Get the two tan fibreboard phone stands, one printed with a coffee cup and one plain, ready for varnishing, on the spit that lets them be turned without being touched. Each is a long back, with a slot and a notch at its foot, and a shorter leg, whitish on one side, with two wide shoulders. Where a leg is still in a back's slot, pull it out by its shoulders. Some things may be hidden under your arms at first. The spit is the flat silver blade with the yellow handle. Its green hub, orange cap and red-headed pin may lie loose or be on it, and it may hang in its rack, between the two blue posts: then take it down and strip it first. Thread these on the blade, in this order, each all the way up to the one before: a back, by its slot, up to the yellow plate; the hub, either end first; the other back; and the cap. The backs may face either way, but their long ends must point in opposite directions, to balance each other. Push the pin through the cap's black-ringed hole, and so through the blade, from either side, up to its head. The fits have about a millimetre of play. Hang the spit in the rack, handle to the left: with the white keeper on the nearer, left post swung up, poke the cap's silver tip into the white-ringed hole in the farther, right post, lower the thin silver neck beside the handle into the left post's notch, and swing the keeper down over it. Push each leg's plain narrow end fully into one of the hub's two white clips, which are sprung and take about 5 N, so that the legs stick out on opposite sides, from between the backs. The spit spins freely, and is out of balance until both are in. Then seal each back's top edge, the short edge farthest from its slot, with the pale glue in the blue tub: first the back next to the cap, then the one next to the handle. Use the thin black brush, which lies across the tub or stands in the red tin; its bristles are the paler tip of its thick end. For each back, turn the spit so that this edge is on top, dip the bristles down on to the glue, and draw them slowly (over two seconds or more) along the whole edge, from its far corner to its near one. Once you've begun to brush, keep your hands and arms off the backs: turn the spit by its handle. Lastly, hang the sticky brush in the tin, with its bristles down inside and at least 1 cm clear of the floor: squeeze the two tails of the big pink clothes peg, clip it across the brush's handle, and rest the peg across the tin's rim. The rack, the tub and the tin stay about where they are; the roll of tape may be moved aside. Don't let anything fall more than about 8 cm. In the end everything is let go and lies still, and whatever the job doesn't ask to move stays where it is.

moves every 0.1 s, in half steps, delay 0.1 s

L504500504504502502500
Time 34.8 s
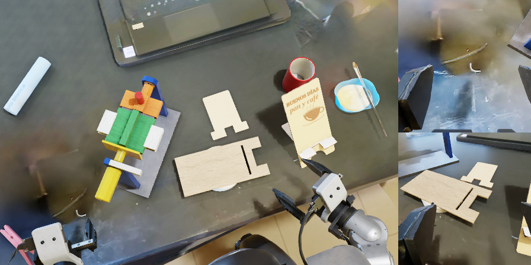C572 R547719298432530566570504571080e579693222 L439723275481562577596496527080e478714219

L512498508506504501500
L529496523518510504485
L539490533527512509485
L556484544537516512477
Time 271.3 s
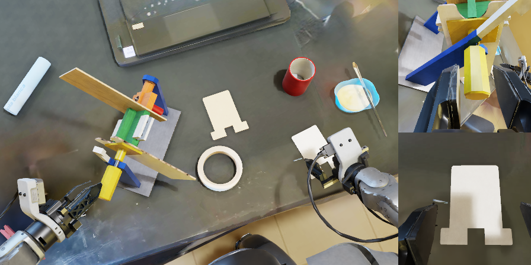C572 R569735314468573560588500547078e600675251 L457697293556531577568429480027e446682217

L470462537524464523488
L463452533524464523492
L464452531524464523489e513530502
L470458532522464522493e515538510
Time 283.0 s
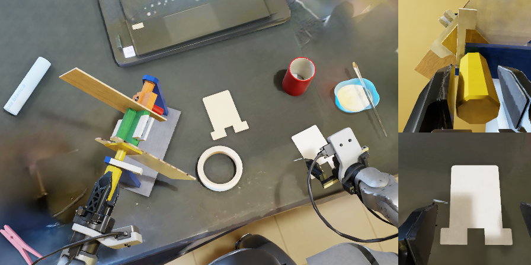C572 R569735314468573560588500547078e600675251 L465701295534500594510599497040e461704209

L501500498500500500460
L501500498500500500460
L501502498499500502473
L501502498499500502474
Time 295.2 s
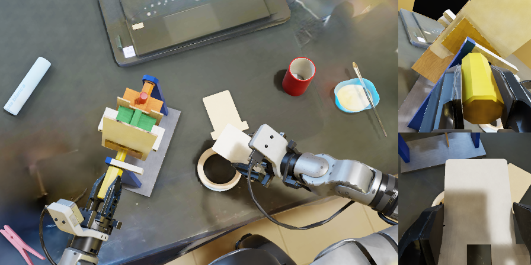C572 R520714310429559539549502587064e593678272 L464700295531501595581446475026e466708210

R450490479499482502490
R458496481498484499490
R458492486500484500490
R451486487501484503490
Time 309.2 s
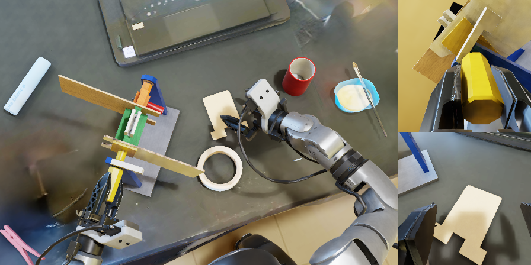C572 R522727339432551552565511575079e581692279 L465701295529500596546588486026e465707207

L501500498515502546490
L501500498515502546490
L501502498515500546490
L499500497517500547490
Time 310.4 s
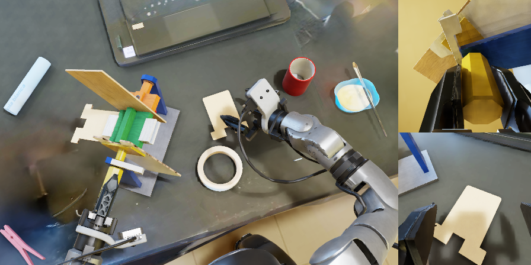C572 R522727339432551552565511575079e581692279 L465701295530499596470595510026e463705208

L497500496515502546490
L499500497515502546490
L499500497516500544490
L499500497516500544490
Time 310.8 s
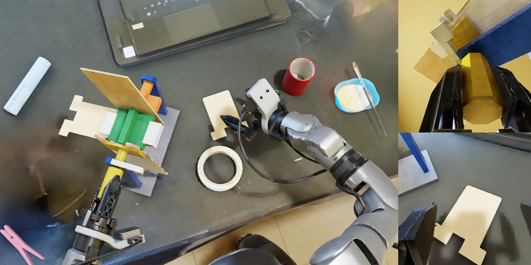C572 R522727339432551552565511575079e581692279 L465701295530499595445581519026e463705207

L499500497515502546490
L499500497513502545490
L499500497513502538490
L499498497509500531490e481478488
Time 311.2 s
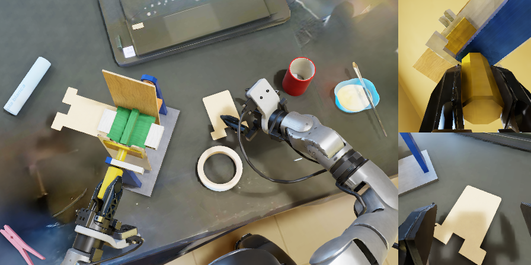C572 R522727339432551552565511575079e581692279 L465702295531499595429566524026e462704206

L499498497506502519490e480478490
L499498497504502509490
hold
hold
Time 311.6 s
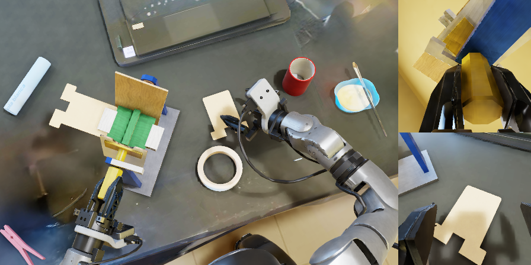C572 R522727339432551552565511575079e581692279 L465702295531499595422557526026e460702205

hold
hold
R500502500498504499500
R498504499497506496500
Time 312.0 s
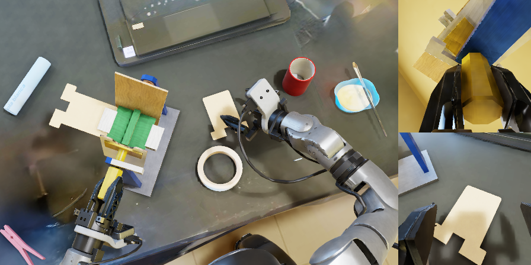C572 R522727339432551552565510575079e580692279 L465702295531499595422557526026e460702205

R496510498495518493500
R492516494489526490500
R487518491488534487500
R487520491486536484500
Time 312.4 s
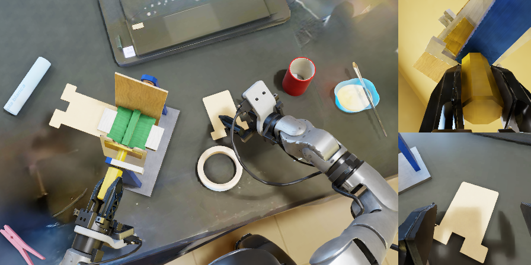C572 R522729339441556558574508567079e579693279 L465702295532499595422557527026e460702205

R489516490490524488500
R494514490490522488500
R496514491492524489500
R488514487489524490500
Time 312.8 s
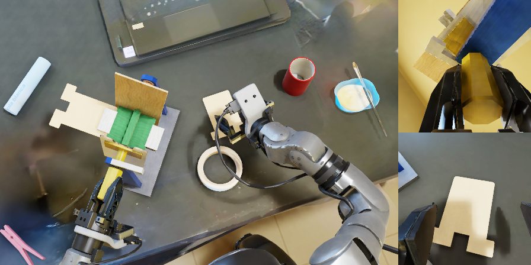C572 R521732338456563564585505553079e574697280 L465702295532499595422557527026e460702205

R492514489490524488500
R492514489491526487500
R491512491492520489500
R493510492493512492500
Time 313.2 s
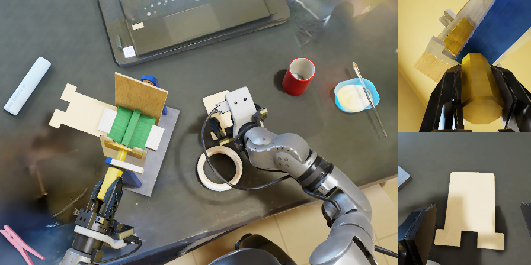C572 R519734337472569567593501537079e568700280 L465702295532499595422557527026e460702205

R496508494496508496500
R493506492
R492504494
R491502496
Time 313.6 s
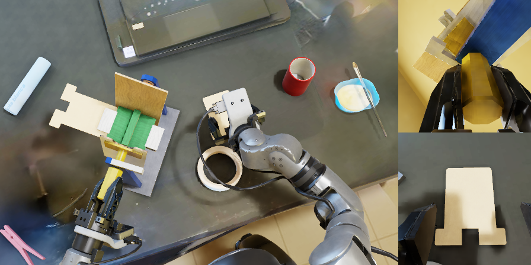C572 R520735337477570567594499533079e566701280 L465702295532499595422557527026e460702205

R489502495
R491500496
R491500496
R491500496
R489500495
R491500496
R491500496
R489500495
R489500495
R489500495
R491500496
R489500495
R491500496
R491500496
R491500496
R491500496
R491500496
R491500496
R493500496
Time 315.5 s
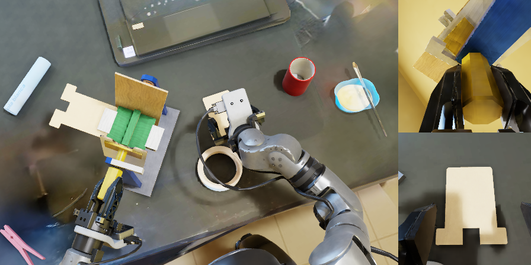C572 R519735336477570567594500533079e566701280 L465702295532499595422557527026e460702205

R496500498
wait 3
R499506502
R498514504498498499500
R498526508
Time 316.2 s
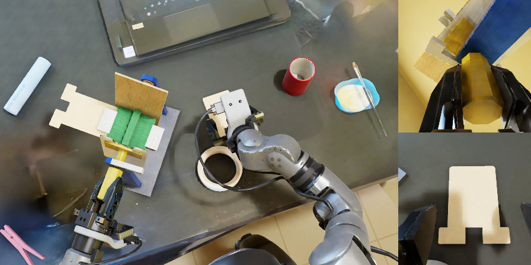C572 R518735336476571566594500534079e565701280 L465702295532499595422557527026e460702205

R499532511
R500532509
R500526509
R501520507
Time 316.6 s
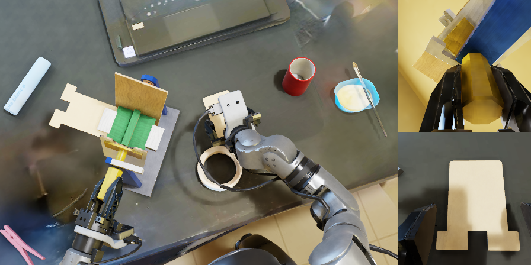C572 R518741337476572565594501534079e564701280 L465702295532499595422557527026e460702205

R501518507
R502518505
R501516507
R502514505
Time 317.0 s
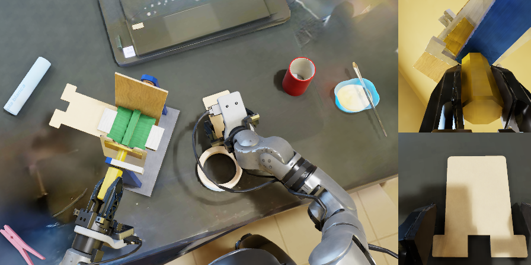C572 R517744338476572565594501534079e563702280 L465702295532499595422557527026e460702205

R502510505
R503508504
R503508499
R504508497
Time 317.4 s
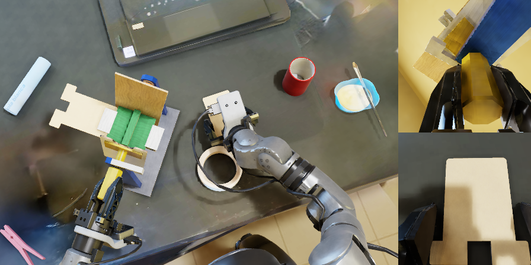C572 R517744339476571566594501534079e562702280 L465702295532499595422557527026e460702205

R504508497
R504508497
R504508497
R504508496
R504508496
R504506496
R504506496
R504506496
R504506496
R504506496
R504506497
R504506497
R504506497
R504506497498500499460
R504506497498500499460
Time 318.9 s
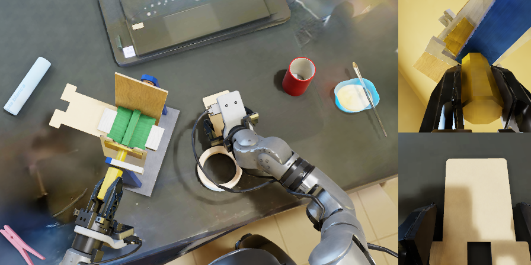C572 R517744339476571567594500534066e562702280 L465702295532499595422557527026e460702205

R502506496498500499460
R501506498498500499460
R500506496498500499460
R500506496498500499460
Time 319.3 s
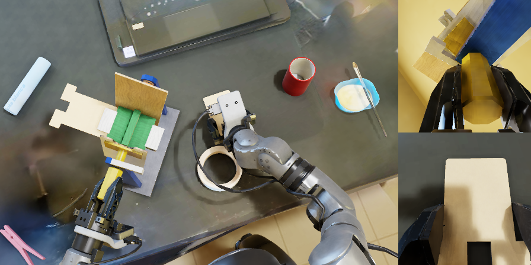C572 R517744339476570567594500534064e562702280 L465702295532499595422557527026e460702205

R502496496
R500488496
R500456496
R502426501
R500426504
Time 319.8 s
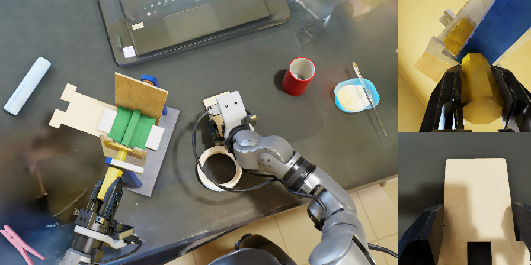C572 R518739338478572566594498534064e563701280 L465702295532499595422557527026e460702205

R493444505
R494470504
R496482507
R498486508
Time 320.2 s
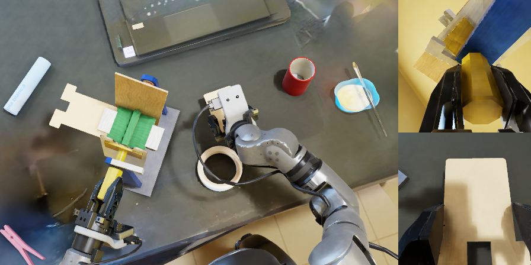C572 R518734337477572565594499535064e564700282 L465702295532499595422557527026e460702205

R498488508
R498488508
R496488507
R496488507
R497490505
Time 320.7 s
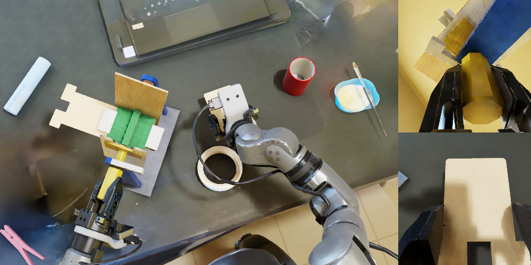C572 R518734338477572565594499534064e564700282 L465702295532499595422557527026e460702205

R497492505
R497492505
R497492505
R497492505
R497492505
R498494504
hold
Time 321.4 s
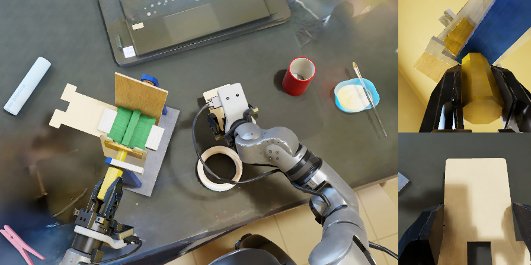C572 R517733338476572566594499534064e564700282 L465702295532499595422557527026e460702205

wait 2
R496492494501494503490
R494486486501488503490
R488476470503474504490
R483474453504464504490
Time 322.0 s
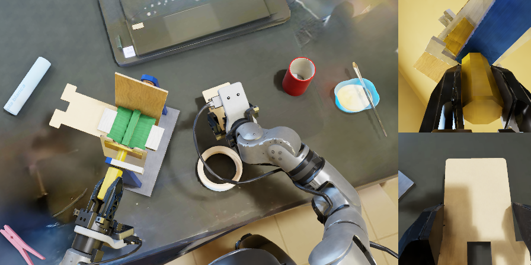C572 R517730337472570565592500540064e566699282 L465702295532499595422557527026e460702205

R479466443506456505490
R475462438506454505490
R474460436506452505490
R474460436505452507490
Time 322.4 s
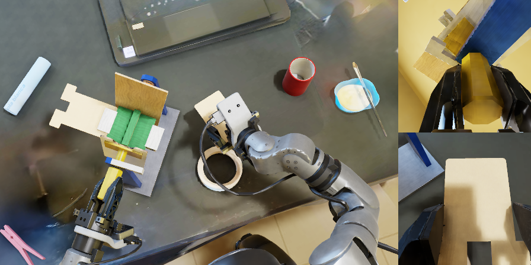C572 R514724329455566560580500559064e572696281 L465702295532499595422557527026e460702205

R478460437505454507490
R479460438505454507490
R480460436505454507490
R480460436506454505490
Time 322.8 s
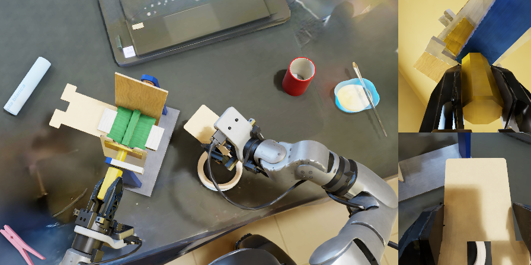C572 R510717318437562547560500580064e578692281 L465702295532499595422557527026e460702205

R480462441506456505490
R480464445506458505490
R481474466504472504490
R481480484503484504490
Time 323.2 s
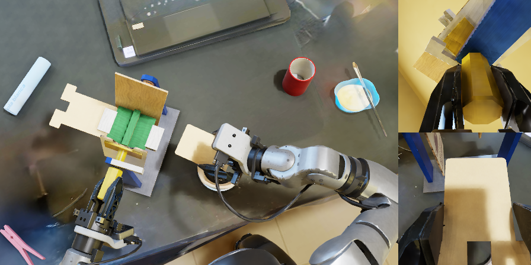C572 R506710308425558530537499593064e582687282 L465702295532499595422557527026e460702205

R484490496501494503490
R488498496498494499490
R495504497
R495504502
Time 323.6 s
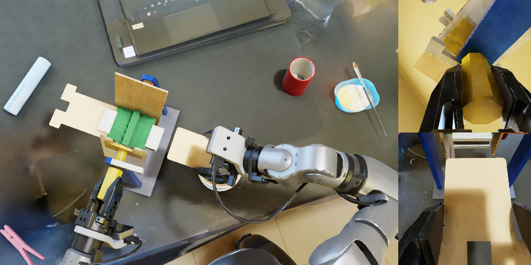C572 R502706306421555526530497595064e580687284 L465702295532499595422557527026e460702205

R493506505
R490506506
R497508505
R503510504
